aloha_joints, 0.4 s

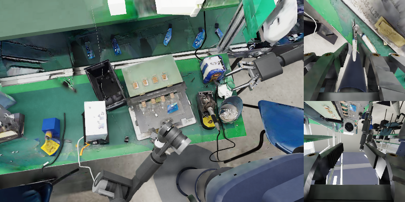R joints -85 43 79 -107 129 70 94, 368 -174 296, 1 99 -10, -99 0 -11, 52. L joints 53 90 139 105 143 132 -99, 264 155 30, -8 6 -99, 53 -84 -10, 27. Camera 183 230 1226, 24 -10 -97, -38 -92 0
[0.921, 1.572, 2.421, 1.835, 2.490, 2.297, -1.722, 0.36, -1.483, 0.744, 1.373, -1.867, 2.248, 1.226, 1.646, 0.70]

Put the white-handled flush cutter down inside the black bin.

[0.940, 1.583, 2.417, 1.822, 2.529, 2.289, -1.698, 0.37, -1.483, 0.744, 1.373, -1.867, 2.248, 1.226, 1.646, 0.72]
